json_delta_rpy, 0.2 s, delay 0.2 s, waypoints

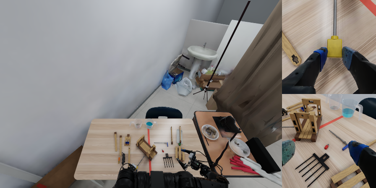R 234 -237 186, 61 77 -21, 78 -62 0, 79. L 155 125 35, 63 -43 -65, -57 -82 -1, 22. Camera -109 75 1221, 70 2 -71, 3 -100 1

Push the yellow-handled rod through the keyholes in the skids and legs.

{"right": {"position": {"x": 0.1, "y": -0.1, "z": 0.0}, "rotation": {"roll": 0.1, "pitch": -0.1, "yaw": -0.2}, "grip": 0.86}, "left": {"position": {"x": 9.1, "y": -11.9, "z": -13.4}, "rotation": {"roll": -0.3, "pitch": 0.0, "yaw": -7.5}, "grip": 0.00}}
